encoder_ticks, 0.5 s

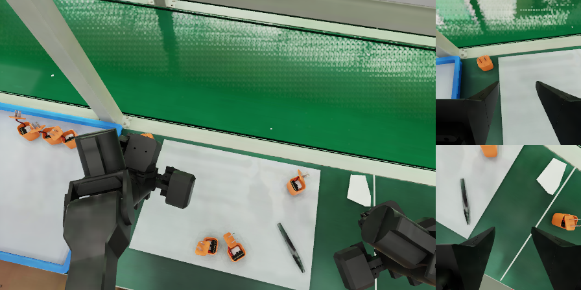R joints 50 89 67 -58 8 38, 213 -90 99, 21 4 -98, 19 -98 0, 52. L joints 4 98 71 -31 18 26, 427 289 115, 54 -27 -80, -45 -90 0, 53. Camera 218 196 681, 39 -6 -92, -15 -99 0
2618,3066,2807,1392,2136,2486,52,2097,3158,2854,1699,2249,2338,53

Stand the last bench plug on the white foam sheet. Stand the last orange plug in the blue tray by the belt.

2484,2814,2584,1461,2163,2371,58,1889,3227,2962,1541,2310,2551,53
